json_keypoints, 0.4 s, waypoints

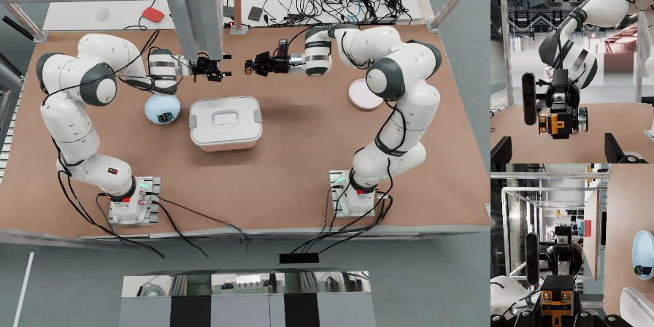R 480 -41 297, 2 100 0, -1 0 -100, 29. L 477 32 302, -1 -100 0, -100 1 0, 89. Camera -319 6 1259, 33 -1 -94, -4 -100 0
{"right": {"points": [478.0, -161.1, 296.6, 480.2, -41.2, 321.7, 479.9, -41.0, 272.4]}, "left": {"points": [478.8, 151.9, 301.3, 422.7, 32.7, 301.4, 531.5, 31.2, 301.6]}}

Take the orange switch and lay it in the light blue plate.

{"right": {"points": [476.5, -162.7, 300.5, 478.4, -42.7, 310.4, 478.3, -42.8, 290.3]}, "left": {"points": [478.9, 151.7, 301.4, 422.4, 32.6, 301.5, 531.3, 30.7, 301.6]}}
